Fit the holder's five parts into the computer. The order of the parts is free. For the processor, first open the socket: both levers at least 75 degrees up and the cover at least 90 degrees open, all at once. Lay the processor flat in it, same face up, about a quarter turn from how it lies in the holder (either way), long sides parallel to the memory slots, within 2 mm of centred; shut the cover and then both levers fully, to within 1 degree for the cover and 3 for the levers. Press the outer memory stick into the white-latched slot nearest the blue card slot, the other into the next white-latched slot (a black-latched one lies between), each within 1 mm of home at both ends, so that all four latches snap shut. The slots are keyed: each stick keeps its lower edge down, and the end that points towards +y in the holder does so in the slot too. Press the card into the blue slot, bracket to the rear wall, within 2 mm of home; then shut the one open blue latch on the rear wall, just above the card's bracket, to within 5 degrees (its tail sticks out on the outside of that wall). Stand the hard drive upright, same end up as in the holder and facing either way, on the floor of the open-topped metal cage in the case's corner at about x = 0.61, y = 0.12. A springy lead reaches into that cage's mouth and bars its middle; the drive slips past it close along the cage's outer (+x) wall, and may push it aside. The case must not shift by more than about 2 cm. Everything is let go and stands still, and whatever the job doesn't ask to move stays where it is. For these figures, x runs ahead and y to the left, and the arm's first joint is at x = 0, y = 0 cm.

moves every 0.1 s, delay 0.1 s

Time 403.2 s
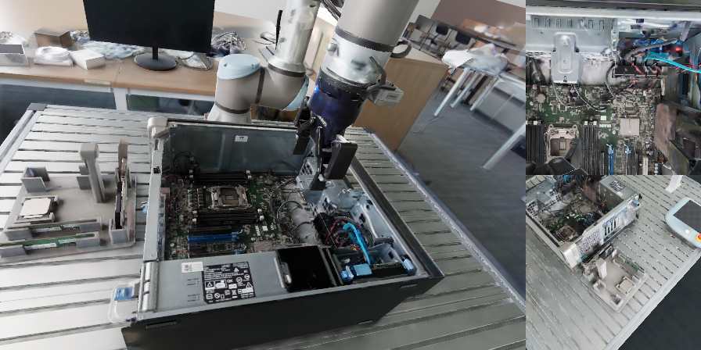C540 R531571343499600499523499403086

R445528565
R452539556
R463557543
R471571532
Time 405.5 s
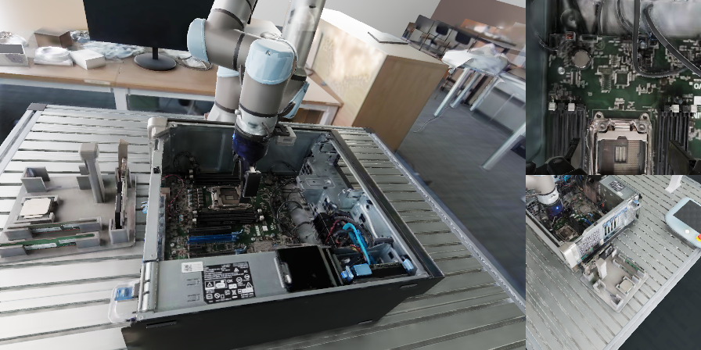C540 R511615364500600498524498403086

R499519501
R499513500
R499508500
R499504500
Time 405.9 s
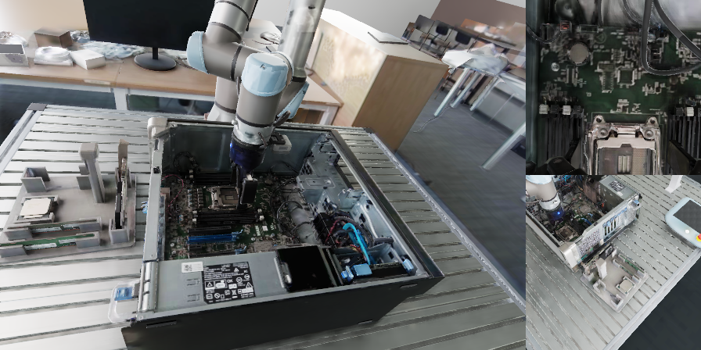C540 R511620364500600497524497403086

R500502500
hold
hold
hold
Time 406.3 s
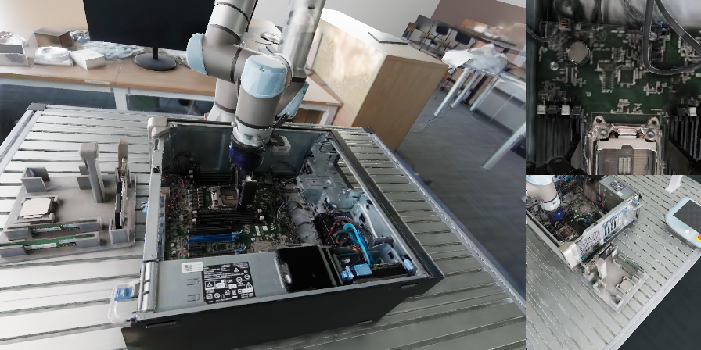C540 R511620364500600497524497403086

hold
R500501500
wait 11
R500501500
hold
hold
hold
hold
R500500499
R500499499
R501499498
R501499497
R501499497
R500499498
hold
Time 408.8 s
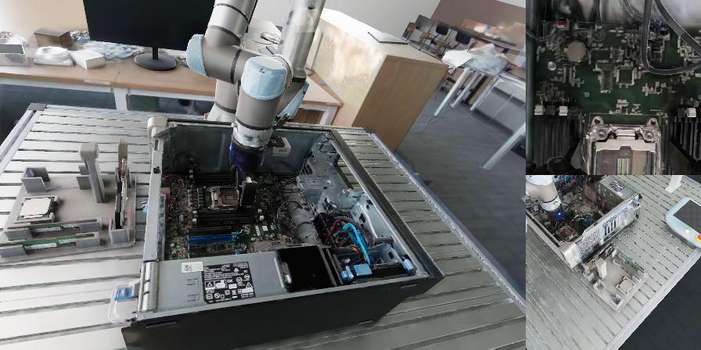C540 R511620364500600497524497403086

hold
hold
R500500499
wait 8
R500497499
R500495499
R500493499
R500492498
R500494500
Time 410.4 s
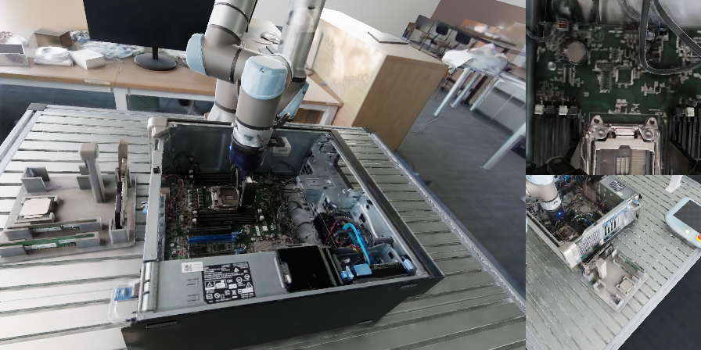C540 R511620364500600497524497403086

R499496502
R499500502
R500503501
R500504501
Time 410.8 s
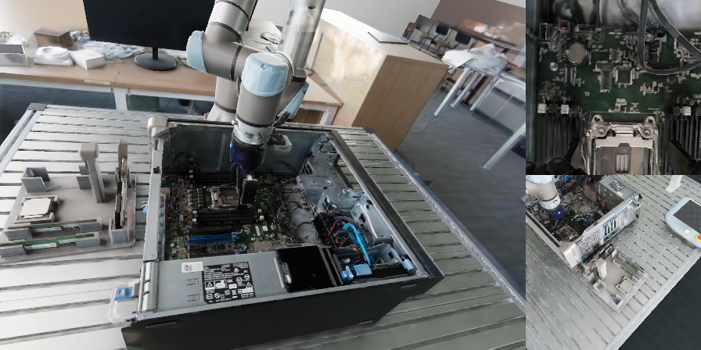C540 R511619364500600497524497403086

R500504499
R501503499
R501502498
R501501498
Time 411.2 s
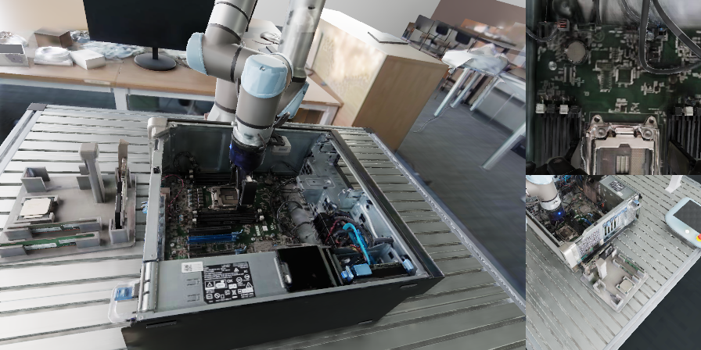C540 R511620364500600497524497403086

hold
R500497498
R500494498
R499492498
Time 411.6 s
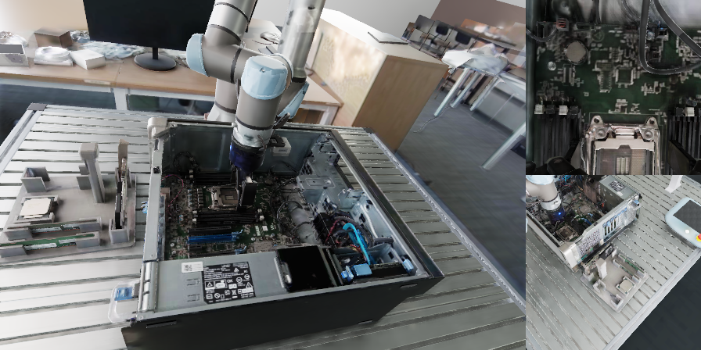C540 R511620364500600498524498403086

R499489498
R499488498
R499488498
R498490500
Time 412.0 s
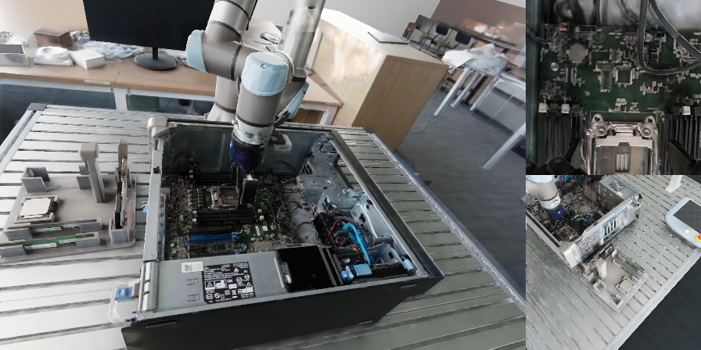C540 R511618364500600498524498403086

R498492502
R498495502
R499497502
R499498502
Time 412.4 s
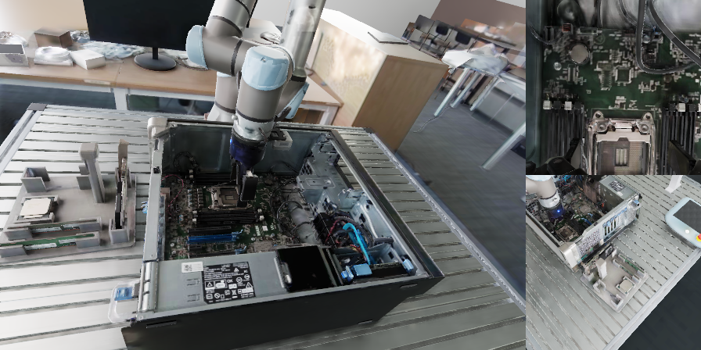C540 R510616364500600497524497403086

hold
hold
hold
hold
